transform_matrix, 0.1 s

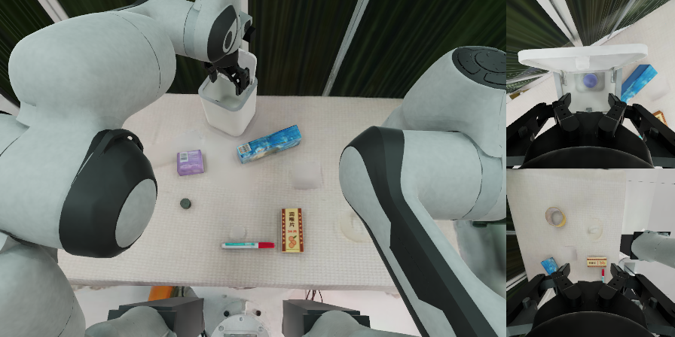R 325 -249 305, -2 0 -100, -100 -1 2, 85. L 648 57 184, -1 1 -100, -51 -86 0, 76. Camera 124 -20 853, 38 -1 -93, 2 -100 2
right matrix: 0.006 -1.000 -0.016 0.325 -1.000 -0.006 0.003 -0.249 -0.003 0.016 -1.000 0.305; gripper: 0.085
left matrix: 0.863 -0.505 -0.010 0.648 -0.505 -0.863 0.005 0.057 -0.011 0.000 -1.000 0.184; gripper: 0.076

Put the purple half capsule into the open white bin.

left matrix: 0.858 -0.513 -0.004 0.636 -0.513 -0.858 0.001 0.061 -0.004 0.001 -1.000 0.249; gripper: 0.085
